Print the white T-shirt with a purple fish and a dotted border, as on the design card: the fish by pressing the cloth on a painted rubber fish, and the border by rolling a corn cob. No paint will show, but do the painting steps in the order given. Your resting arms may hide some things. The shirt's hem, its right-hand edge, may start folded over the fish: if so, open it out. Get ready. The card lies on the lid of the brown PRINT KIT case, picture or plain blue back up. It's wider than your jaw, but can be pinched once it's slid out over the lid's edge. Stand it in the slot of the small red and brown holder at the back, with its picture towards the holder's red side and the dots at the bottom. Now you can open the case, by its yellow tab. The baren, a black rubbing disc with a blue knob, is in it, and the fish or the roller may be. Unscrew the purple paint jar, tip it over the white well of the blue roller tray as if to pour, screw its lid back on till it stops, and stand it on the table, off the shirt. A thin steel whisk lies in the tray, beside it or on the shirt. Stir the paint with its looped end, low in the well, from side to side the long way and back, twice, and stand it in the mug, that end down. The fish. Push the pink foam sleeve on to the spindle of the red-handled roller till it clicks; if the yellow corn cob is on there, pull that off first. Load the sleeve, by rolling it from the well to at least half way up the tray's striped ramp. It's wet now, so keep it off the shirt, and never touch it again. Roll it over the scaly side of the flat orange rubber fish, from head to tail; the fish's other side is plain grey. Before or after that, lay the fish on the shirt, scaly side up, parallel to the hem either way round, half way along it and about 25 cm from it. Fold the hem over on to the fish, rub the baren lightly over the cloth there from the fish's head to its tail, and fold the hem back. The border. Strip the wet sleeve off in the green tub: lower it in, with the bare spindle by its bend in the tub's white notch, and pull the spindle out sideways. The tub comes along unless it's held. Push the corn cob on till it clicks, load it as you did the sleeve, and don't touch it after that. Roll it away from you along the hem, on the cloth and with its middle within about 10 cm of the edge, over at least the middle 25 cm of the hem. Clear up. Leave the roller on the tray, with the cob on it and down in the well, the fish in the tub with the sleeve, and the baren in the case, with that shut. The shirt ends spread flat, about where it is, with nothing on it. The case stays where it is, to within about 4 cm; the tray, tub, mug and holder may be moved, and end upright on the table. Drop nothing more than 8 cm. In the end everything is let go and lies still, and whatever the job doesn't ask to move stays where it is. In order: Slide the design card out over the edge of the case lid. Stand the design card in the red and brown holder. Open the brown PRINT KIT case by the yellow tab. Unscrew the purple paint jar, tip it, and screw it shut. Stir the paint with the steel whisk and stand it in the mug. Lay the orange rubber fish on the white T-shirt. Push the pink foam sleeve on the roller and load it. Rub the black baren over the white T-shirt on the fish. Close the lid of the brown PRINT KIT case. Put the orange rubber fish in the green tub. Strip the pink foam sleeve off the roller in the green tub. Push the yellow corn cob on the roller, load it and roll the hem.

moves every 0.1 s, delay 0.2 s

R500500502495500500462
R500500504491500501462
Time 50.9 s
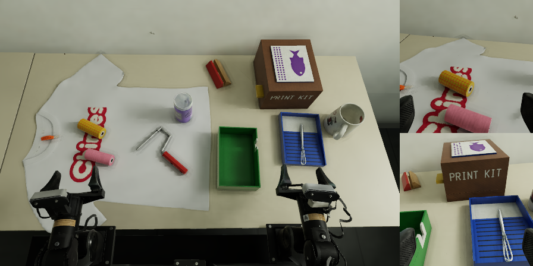C567 R580676301505527596599508493100 L422674297490525596599495512100

R501500509484500501477
R501498513480500502500
R501500518478500502500
R501503520477500502500
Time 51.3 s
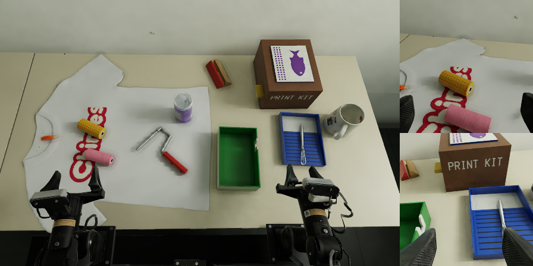C567 R580677303505542591599507492062 L422674297490525596599495512100

R501509523477500502500
R501512525477499502500
R502509532481499501500
R503503537484499500500
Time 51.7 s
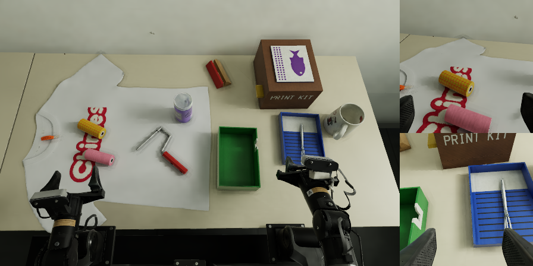C567 R580680309503565576599507490062 L422674297490525596599495512100

R504493541492499500500
R504485542497499499500
R505481542
R504486530
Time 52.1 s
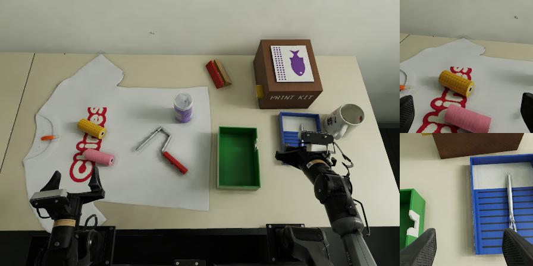C567 R581680322502575567599506491062 L422674297490525596599495512100

R504487531502499499500
R504488534
R505485542502499499500
R505487532
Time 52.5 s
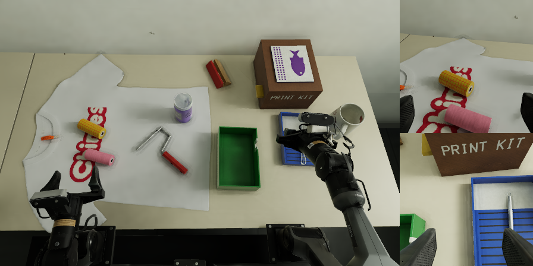C567 R581676332501575567600505492062 L422674297490525596599495512100

R506489533503499499500
R506490537503499499500
R507488545504499499500
R506490534503500500500
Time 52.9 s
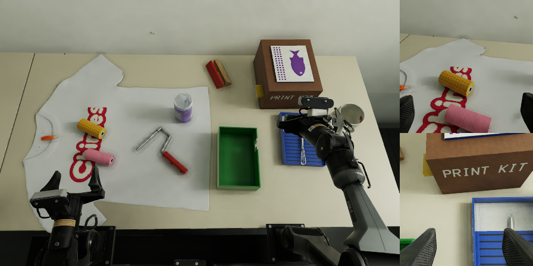C567 R582674343500574567600505494062 L422674297490525596599495512100

R506492535503500499500
R506493538503499499500
R507493545503499499500
R507493534503499499500
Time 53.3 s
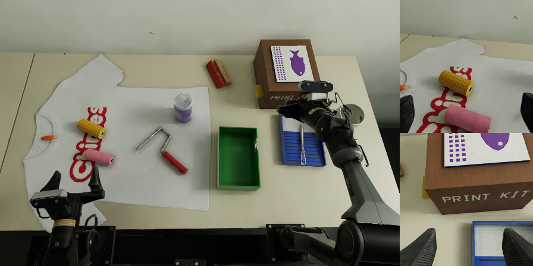C567 R582672354500573569600505495062 L422674297490525596599495512100

R507494535503500499500
R508495538503500499500
R508496545503500499500
R507497533
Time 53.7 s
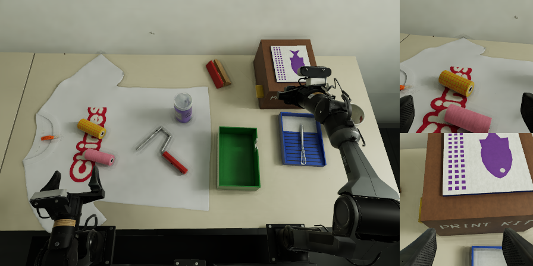C567 R583671366499571570600504497062 L422674297490525596599495512100

R507497533503499499500
R507498536
R508498543503499499500
R507498531
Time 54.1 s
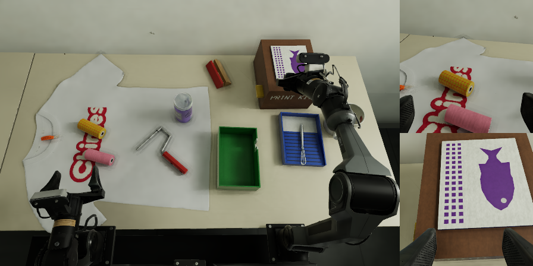C567 R584670378499569572600503498062 L422674297490525596599495512100

R507499532
R508499536501499500500
R508499543502499499500
R508499530
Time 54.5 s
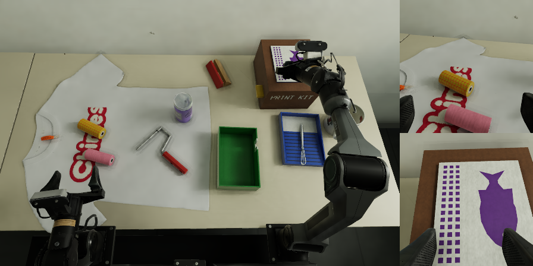C567 R585670390498568573600503499062 L422674297490525596599495512100

R507500530
R508500534501499499500
R509501537
R509502530501500499500
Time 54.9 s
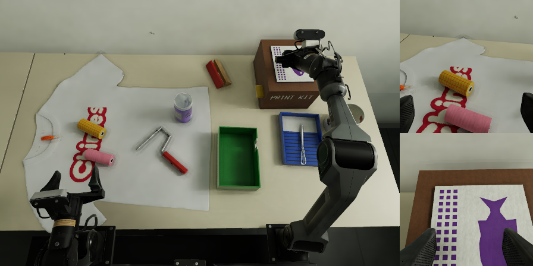C567 R586671401497567574600503501062 L422674297490525596599495512100

R509502524
R508501521501500499500
R508500518
R508500515
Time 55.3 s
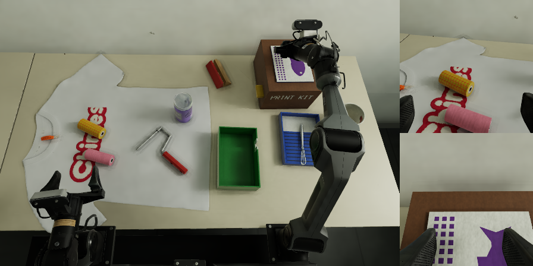C567 R586672412496566575600503502062 L422674297490525596599495512100

R508499512
R508499510
R509499509501501499500
R509499509
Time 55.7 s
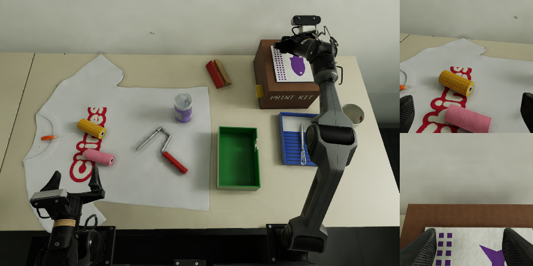C567 R586673416496566575600503503062 L422674297490525596599495512100

R508499509
R508499506
R507499503
R507498501
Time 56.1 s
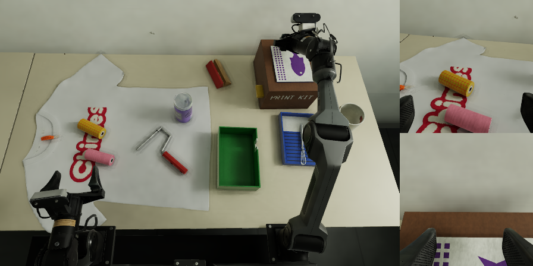C567 R587673418496565576600503503062 L422674297490525596599495512100

R507498501
R507497501
R507497501
R506498500
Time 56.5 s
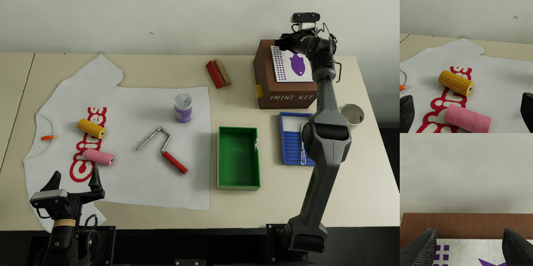C567 R587673418496565575600503503062 L422674297490525596599495512100

R504499500
R502500500
hold
hold
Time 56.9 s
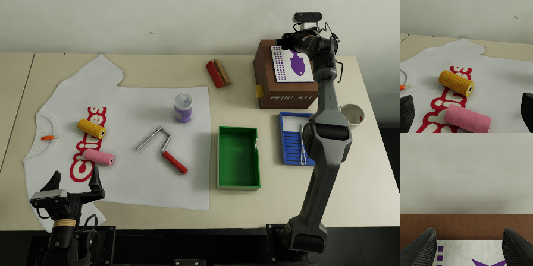C567 R588673418497565576600502502062 L422674297490525596599495512100

hold
R500506509504500500500
R501513518508500500500
R501518520508500500500
R500522517506499500500
R499523510
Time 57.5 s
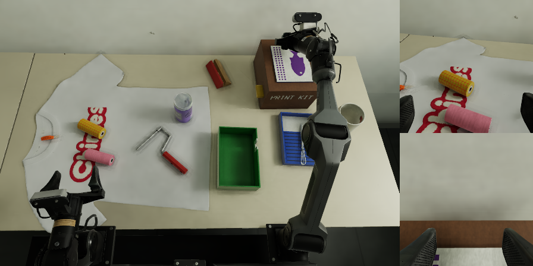C567 R589676422498561579600501502062 L422674297490525596599495512100

R498521506501500500500
R499519503499500501500
R498518501
R498512501
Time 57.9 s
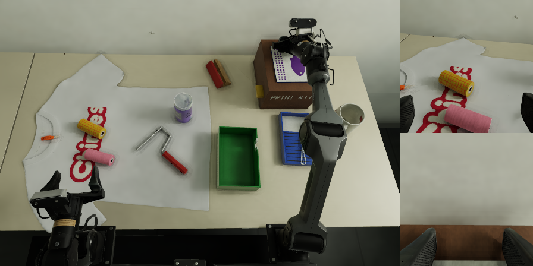C567 R589683425498560580600501502062 L422674297490525596599495512100

R498510500
R497510499
R498510499
R498510499
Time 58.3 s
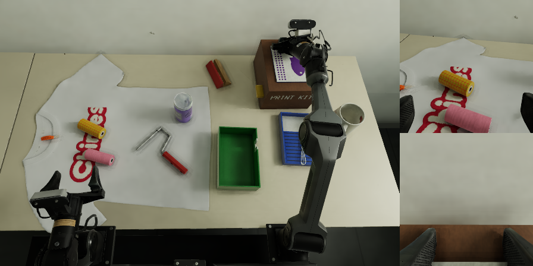C567 R590683425498559581600501502062 L422674297490525596599495512100

R497510499
R497510499
R498510498
R498509498
R498509498497500500500
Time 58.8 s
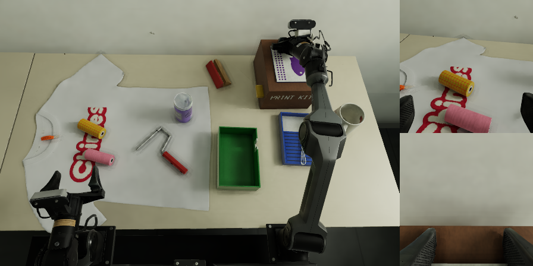C567 R589683425498558581600501502062 L422674297490525596599495512100

R498508497497500500500
R498508498497500500500
R498508494495500500500
R499508490493500500500
R500507485491500500500
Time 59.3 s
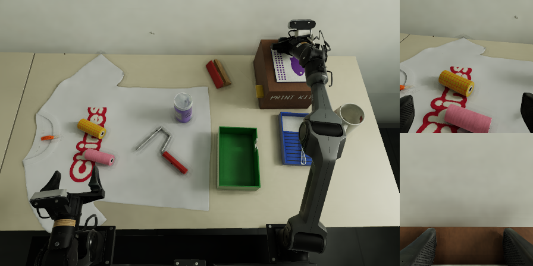C567 R589683426498558581600501502062 L422674297490525596599495512100

R499507480488500500500
R499507478487500500500
R500507477487500500500
R500507476488500500500
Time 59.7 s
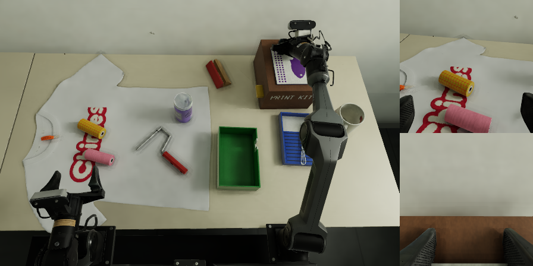C567 R589683422498564577600501502062 L422674297490525596599495512100

R501507475488500500500
R501507475488500500500
R502507475488501500500
R503508475489501500500
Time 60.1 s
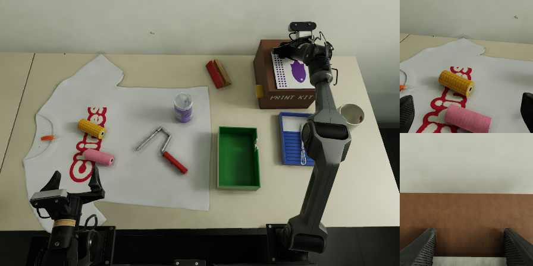C567 R589683415497571570600501503062 L422674297490525596599495512100

R503508474489501500500
R503508475489501500500
R504508475488501500500
R504508475489501500500
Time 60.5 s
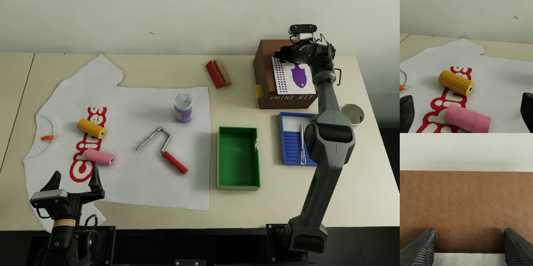C567 R588683409497577564600501503062 L422674297490525596599495512100

R505508475490501500500
R505508481493501499500
R506508487495501499500
R505499492497501500500
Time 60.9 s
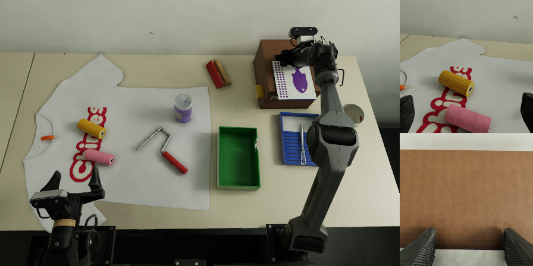C567 R588683404497581559600502503062 L422674297490525596599495512100

R505490496
R505479498499501499500
R505468501502501499500
R508461498508507500500
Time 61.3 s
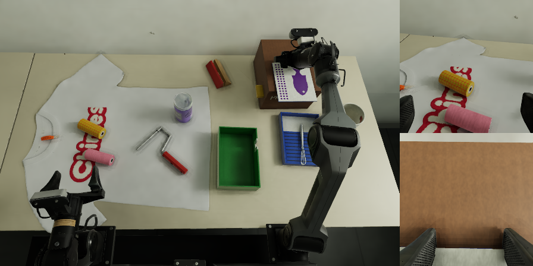C567 R588683402496584555600502503062 L422674297490525596599495512100

R510454496514513499500
R512447492520518500500
R511440491524519500500
R509440490527517501500
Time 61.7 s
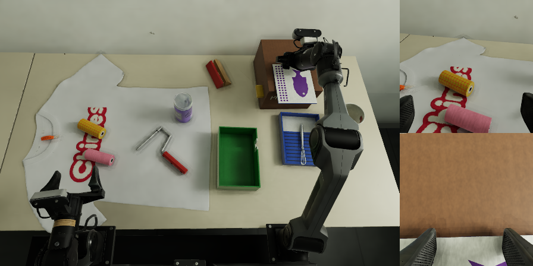C567 R590680397502583555600504491062 L422674297490525596599495512100

R508441488529515502500
R509444485530514504500
R509446483530513505500
R510450479530511507500
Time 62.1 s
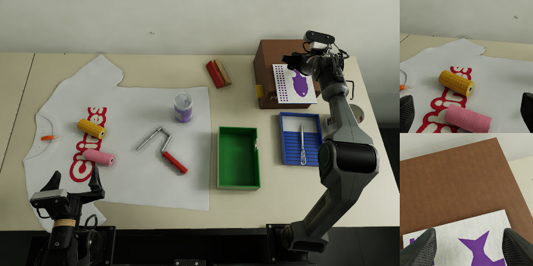C567 R593671390512571569596510473062 L422674297490525596599495512100

R511452475530509509500
R512458471529507511500
R514462469528506513500
R513469470527505515500
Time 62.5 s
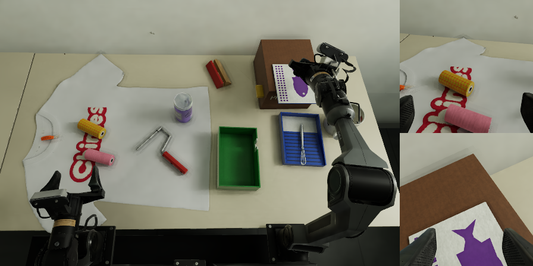C567 R597665377516554582588530463062 L422674297490525596599495512100

R512473472526504517500
R508480475523501519500
R505484478521499519500
R503488483519498521500
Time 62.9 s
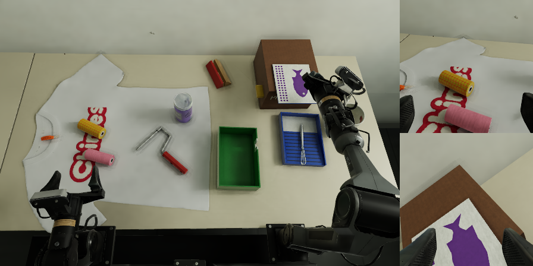C567 R602666367515543589577551462062 L422674297490525596599495512100

R502490485517497521500
R500493489515497521500
R500498491513497521500
R499502494510496522500
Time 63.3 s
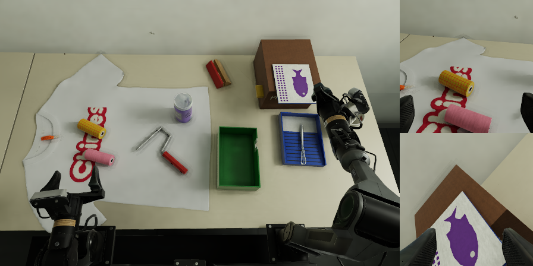C567 R605670360507535593560573468062 L422674297490525596599495512100

R500504495509496522500
R499504496508496522500
R499502497508496521500
R499495499508497514500
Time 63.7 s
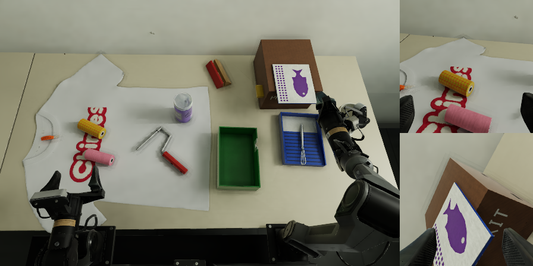C567 R606678356498533594537588470062 L422674297490525596599495512100

R499493500508497512500
R499492500507497511500
R499492500507497511500
R499491501506497509500
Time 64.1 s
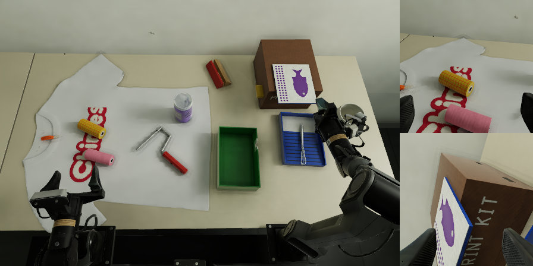C567 R606683355493531595520594471062 L422674297490525596599495512100

R499490502507497508500
R500490502507497508500
R500490501507497508500
R500490501506497508500
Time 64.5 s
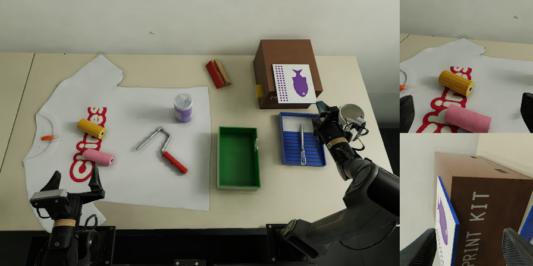C567 R606686354489529595508595471062 L422674297490525596599495512100

R499487502506498504500
R499485503506498501500
R500483504507498499500
R500482504507498498500
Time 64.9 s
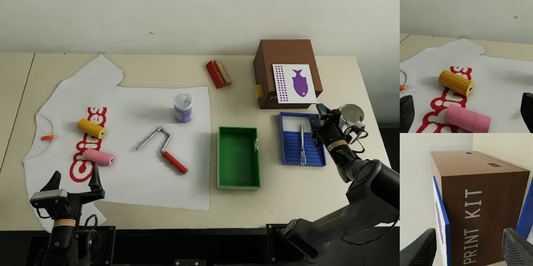C567 R606688353486529595501596471062 L422674297490525596599495512100

R500482504507498498500
R500483504507498498500
R500485504506498498500
R501488504504499498500
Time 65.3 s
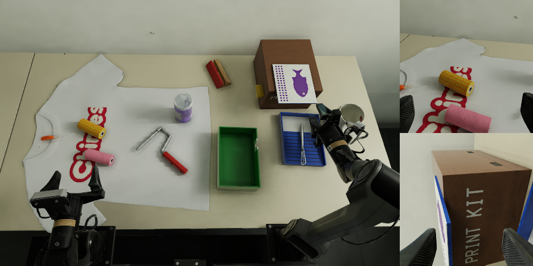C567 R606687353485527595500596473062 L422674297490525596599495512100

R502491503503499498500
R501493502
R501496501
R500498501
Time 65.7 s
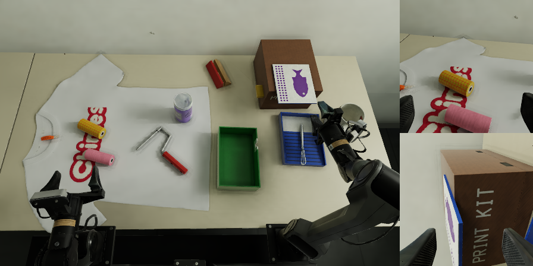C567 R606685354485524596501597476062 L422674297490525596599495512100

hold
hold
hold
R495501506499499500471
R491501512499498500471
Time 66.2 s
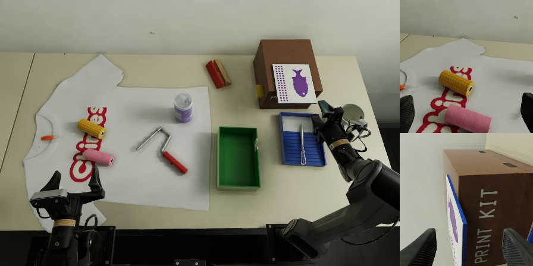C567 R606684354484523596502597477062 L422674297490525596599495512100

R489502517499498500485
R491504519
R497506513498501502500
R499508512497502502500
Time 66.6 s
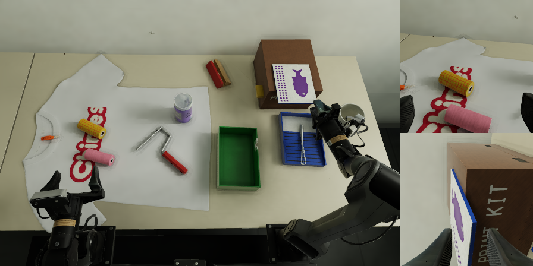C567 R603682358481522596505598479034 L422674297490525596599495512100

R500508512497503502500
R501508512497503502500
R501508509498502503500
R501508508498502503500
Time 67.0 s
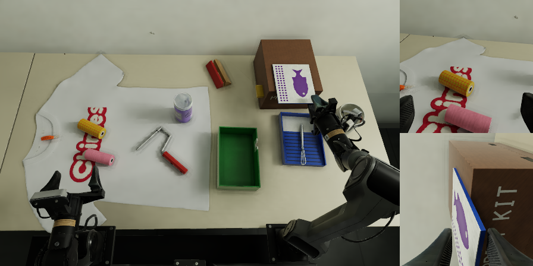C567 R602682362482522596505597478034 L422674297490525596599495512100

R501508508498502503500
R500507509498502502500
R499508510497502502500
R500508508497502502500
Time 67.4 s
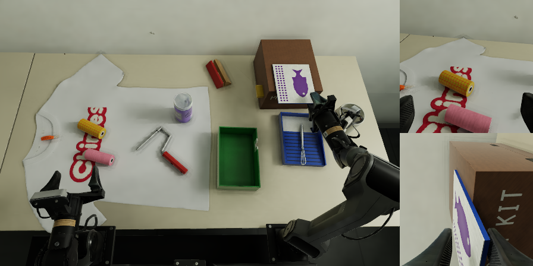C567 R602682364482522596505598479034 L422674297490525596599495512100

R501508505497502503500
R502508502497502503500
R502508501497502503500
R502509501497502502500
